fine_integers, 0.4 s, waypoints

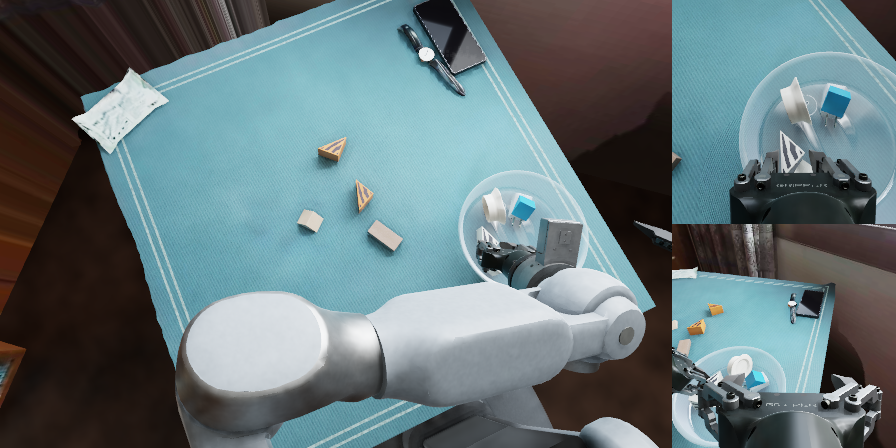R 299 -325 184, 78 24 -58, 27 -96 -4, 102. L 342 -145 31, 38 -21 -90, -49 -87 0, 37. Camera 328 161 764, 21 -10 -97, -41 -91 1
29852,-32526,18445,-26376,-3398,-13513,10180,34217,-14484,3069,28629,-7441,6546,3701

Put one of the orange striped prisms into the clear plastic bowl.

29852,-32526,18445,-26376,-3398,-13513,10180,34523,-14476,4378,28647,-7434,6599,3626
